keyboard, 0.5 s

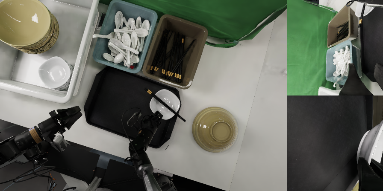R 60 896 -21, 38 72 58, 47 -69 55, 4. L -239 708 -12, 78 38 49, -15 88 -44, 34. Camera 966, 0 100 7, 100 0 0

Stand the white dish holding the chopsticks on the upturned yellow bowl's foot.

R> d49 r26 s30 e7 x4
